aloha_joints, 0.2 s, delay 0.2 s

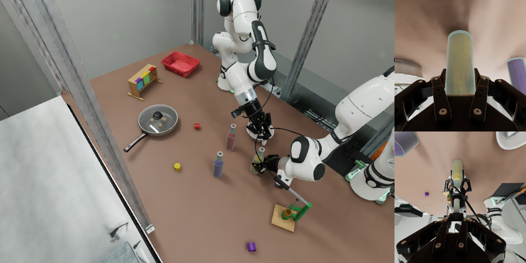R joints 34 13 23 -115 68 156 87, 366 104 291, -1 77 -64, -100 -2 0, 29. L joints -59 17 18 -138 -106 142 -38, 368 105 79, 2 -73 -68, 100 2 0, 51. Camera 1019 443 1100, -39 -52 -76, -80 61 0
[-1.026, 0.293, 0.305, -2.405, -1.845, 2.480, -0.658, 0.58, 0.597, 0.227, 0.407, -2.001, 1.184, 2.731, 1.516, 0.32]

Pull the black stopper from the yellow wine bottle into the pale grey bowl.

[-1.034, 0.309, 0.303, -2.388, -1.807, 2.505, -0.696, 0.12, 0.608, 0.185, 0.407, -2.037, 1.072, 2.744, 1.507, 0.00]
